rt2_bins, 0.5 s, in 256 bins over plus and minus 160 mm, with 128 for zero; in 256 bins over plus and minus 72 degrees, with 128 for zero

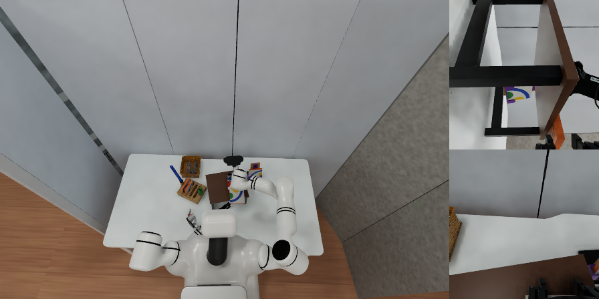R 493 -58 139, 49 4 -87, 7 -100 -1, 40. L 313 -25 124, 75 -67 0, 0 0 100, 29. Camera -158 -34 1384, 55 3 -83, 4 -100 -1

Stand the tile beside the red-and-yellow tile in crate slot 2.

0 128 128 128 128 128 128 92 138 120 129 128 128 128 131
